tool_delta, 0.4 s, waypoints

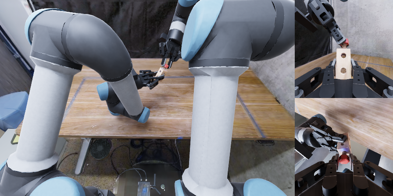R 90 374 586, -31 65 -70, 87 49 7, 23. L 55 426 562, 91 0 42, 42 0 -91, 28. Camera 630, -1 72 69, 100 1 0

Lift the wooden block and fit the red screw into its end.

R501498502499510496523 L500500500500500500472
